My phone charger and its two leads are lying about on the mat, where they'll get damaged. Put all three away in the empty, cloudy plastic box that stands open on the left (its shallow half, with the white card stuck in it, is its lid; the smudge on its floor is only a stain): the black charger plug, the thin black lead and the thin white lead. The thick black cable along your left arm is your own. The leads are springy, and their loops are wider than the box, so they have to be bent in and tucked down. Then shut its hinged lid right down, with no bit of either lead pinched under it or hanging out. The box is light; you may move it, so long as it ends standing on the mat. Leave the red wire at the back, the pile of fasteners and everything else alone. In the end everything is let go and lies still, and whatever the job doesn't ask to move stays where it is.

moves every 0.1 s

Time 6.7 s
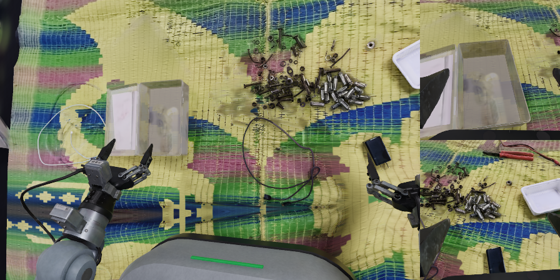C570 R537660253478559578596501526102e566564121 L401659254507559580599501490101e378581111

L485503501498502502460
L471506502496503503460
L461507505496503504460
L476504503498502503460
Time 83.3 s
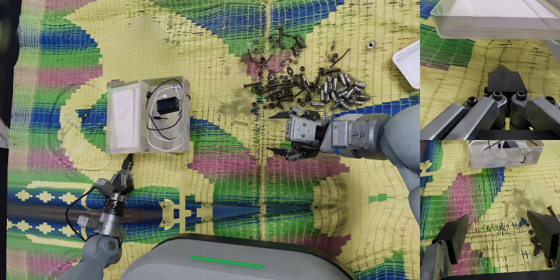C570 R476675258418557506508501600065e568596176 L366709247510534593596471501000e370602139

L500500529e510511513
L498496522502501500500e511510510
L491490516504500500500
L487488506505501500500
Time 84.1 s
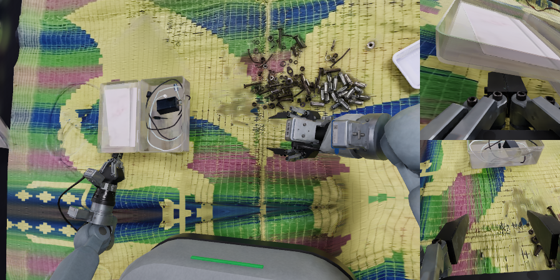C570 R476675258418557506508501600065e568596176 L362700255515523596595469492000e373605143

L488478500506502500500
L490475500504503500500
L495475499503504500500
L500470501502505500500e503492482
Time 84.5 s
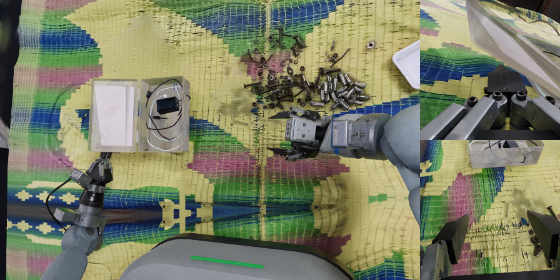C570 R476675258418557506508501600065e568596176 L359691255520518596594469486000e370603140

L504467501500505501500e505489477
L509460502499504501500
L516459503498505502500
L527462504495506503500
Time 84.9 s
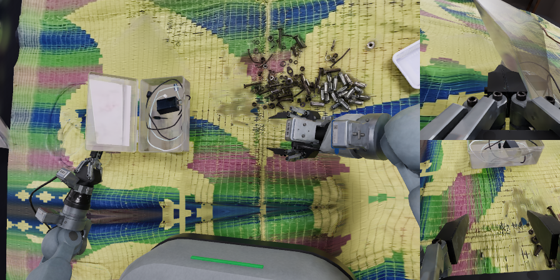C570 R476675258418557506508501600065e568596176 L363678256525522594594470482000e370596130

L533465503493506504500
L537470504494506505500
L538477506494505505500
L529485505495504503500
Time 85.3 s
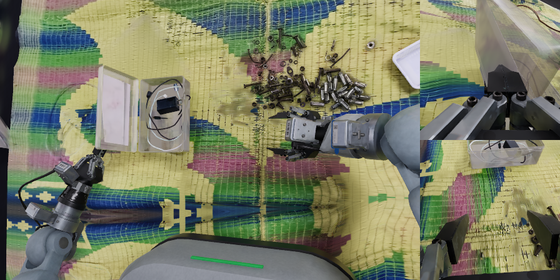C570 R476675258418557506508501600065e568596176 L376669257529534590594474479000e367587121

L531490506496504504500
L533497508494503507500
L531495507496503505500
L530498509497503504500
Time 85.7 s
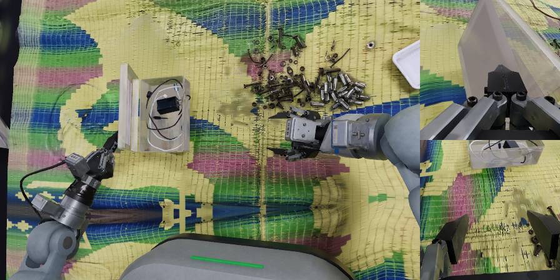C570 R476675258418557506508501600065e568596176 L386668260529543586595481477000e368587121

L532507509495502505500
L529504510497502504500
L527507510498502504500
L526514510497502505500
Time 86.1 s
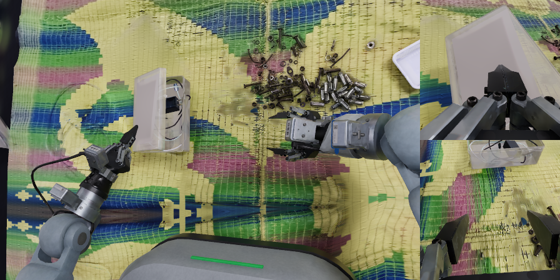C570 R476675258418557506508501600065e568596176 L397672263527550582596487476000e369590123

L522509508498502502500
L515509508499502502500
L512514506498501504500
L513514505498501503500
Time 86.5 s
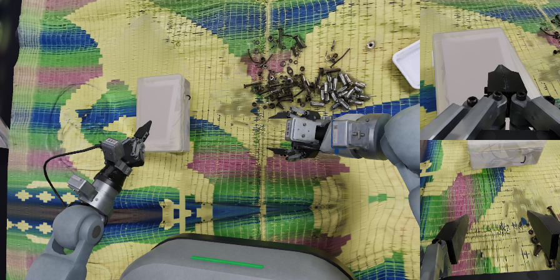C570 R476675258418557506508501600065e568596176 L403677266527553580596491474000e371594127

L510509503
L506508503499501501500
L506508502498500502500
L505507503
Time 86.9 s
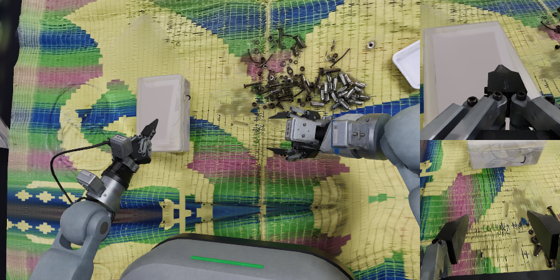C570 R476675258418557506508501600065e568596176 L405680267526555579596492474000e372596129

L506506502499501501500
L504507502
L504506502
L504507502499501502500
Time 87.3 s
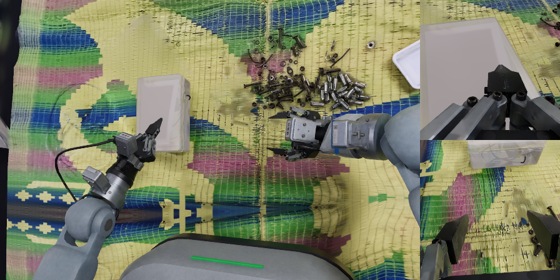C570 R476675258418557506508501600065e568596176 L407683267526557578596493473000e373598130

L503504501
L502501501
hold
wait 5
L500503500
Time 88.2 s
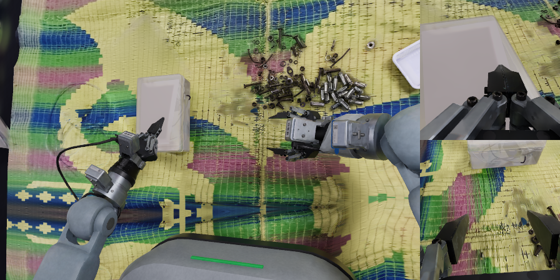C570 R476675258418557506508501600065e568596176 L407684268526557578596494473000e373598131

L500505500
L500506500
L501506500
L501506500
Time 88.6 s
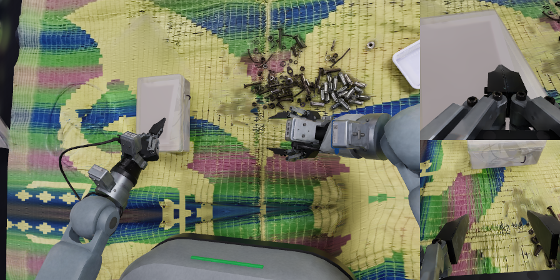C570 R476675258418557506508501600065e568596176 L407686268525557578596494473000e373599132

L501506500
L501506500
L501507500
L501508500
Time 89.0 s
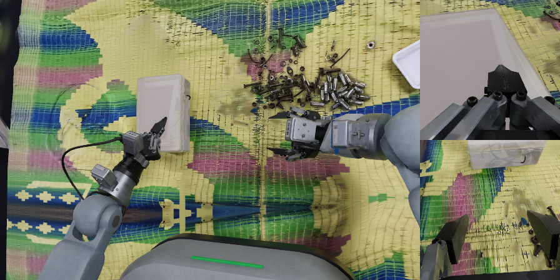C570 R476675258418557506508501600065e568596176 L407688269526556579596494473000e374600133

L500500500
L500500500500500500500
hold
hold
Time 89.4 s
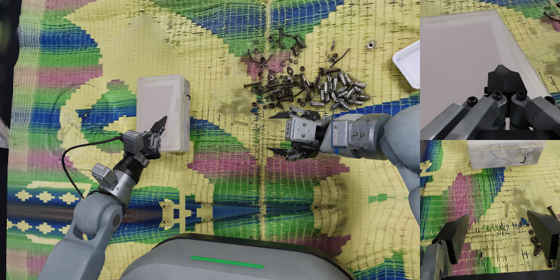C570 R476675258418557506508501600065e568596176 L407688269526556579596494473000e374600133

hold
hold
L497484497500500500540
L493468495500500500540
L483459493501500500540
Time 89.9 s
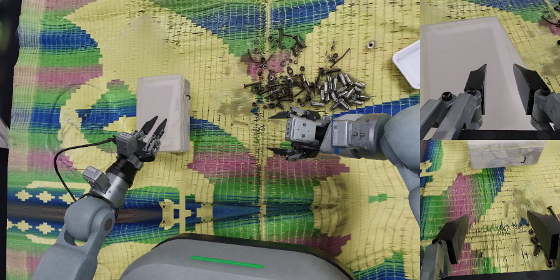C570 R476675258418557506508501600065e568596176 L405681267526557578596494473034e372597130

L477461490501500500540
L472470487501500500540
L472477486501500500528
L473482486500500501512
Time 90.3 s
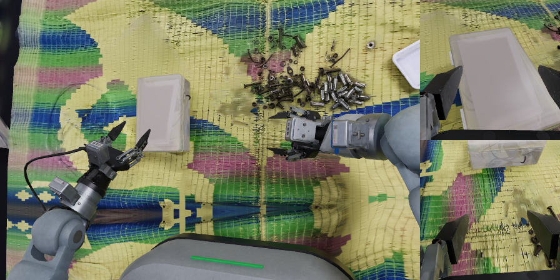C570 R476675258418557506508501600065e568596176 L394670262526556578596494473079e366588123

L483488492
L486489494
L487490493
L486490494
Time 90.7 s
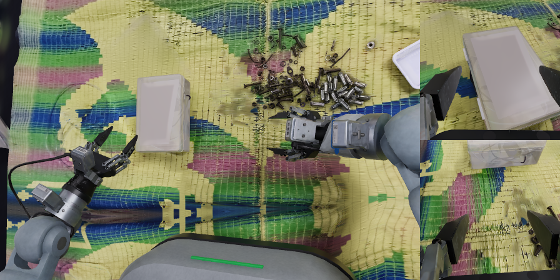C570 R476675258418557506508501600065e568596176 L388667259525557578596494473080e363583120

L489491495
L491492496
L493494497
L494494498
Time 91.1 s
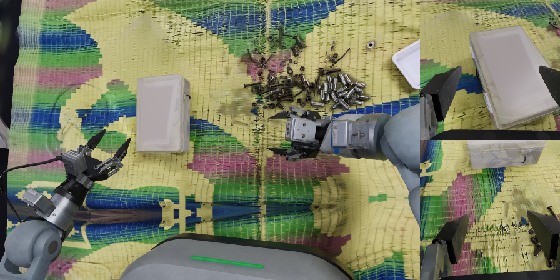C570 R476675258418557506508501600065e568596176 L385665257525557578596494473080e362581119

L495494498
L495494498
L495494498
L496495499
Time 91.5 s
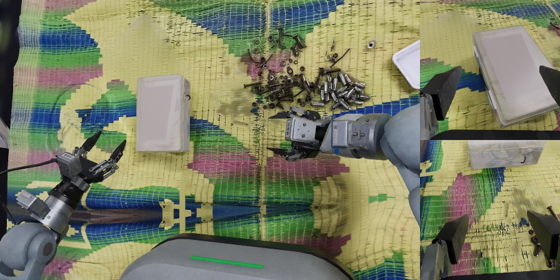C570 R476675258418557506508501600065e568596176 L382664256525557578596495473080e361579118

L499496500
L501497501
L501497501
L500497501
L500497501
L500498501
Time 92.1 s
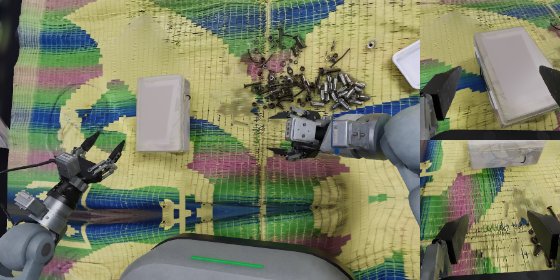C570 R476675258418557506508501600065e568596176 L382663256525557578596495473080e361579118

hold
hold
hold
hold
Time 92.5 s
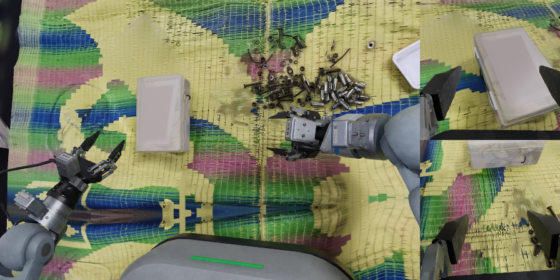C570 R476675258418557506508501600065e568596176 L382663256525556579596495473080e361578118

hold
hold
hold
hold
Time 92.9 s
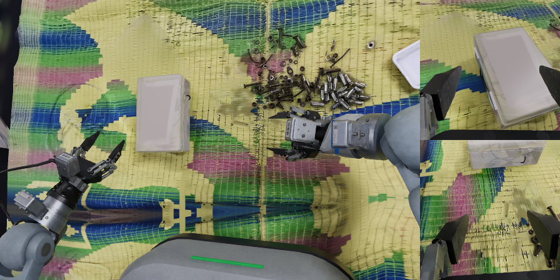C570 R476675258418557506508501600065e568596176 L382663256525556579596495473080e361578118

hold
hold
hold
hold
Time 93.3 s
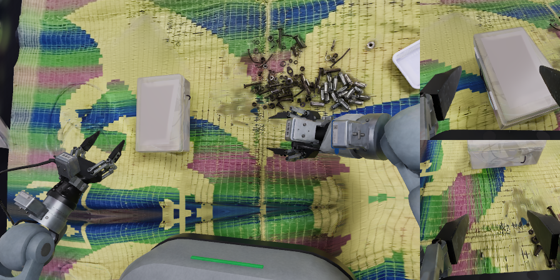C570 R476675258418557506508501600065e568596176 L382663256525556579596495473080e361578118

done
